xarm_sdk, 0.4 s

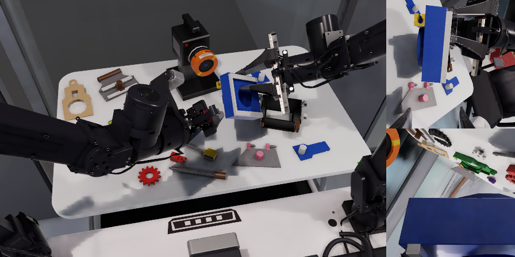R 297 -138 157, 23 92 -32, -85 3 -52, 27. L 190 -43 169, 49 -77 -40, -34 -60 73, 41. Camera -271 78 698, 64 -12 -76, -19 -98 0
right.set_servo_cartesian([297.4, -138.3, 157.3, -121.6, 51.9, -40.2])
right.set_gripper_position(264)
left.set_servo_cartesian([190.1, -42.8, 169.1, 118.9, -33.9, 15.5])
left.set_gripper_position(402)

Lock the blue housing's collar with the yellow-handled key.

right.set_servo_cartesian([318.0, -161.5, 174.5, -110.5, 35.6, -38.3])
right.set_gripper_position(149)
left.set_servo_cartesian([194.6, -49.7, 136.9, 133.6, -30.4, 22.5])
left.set_gripper_position(399)
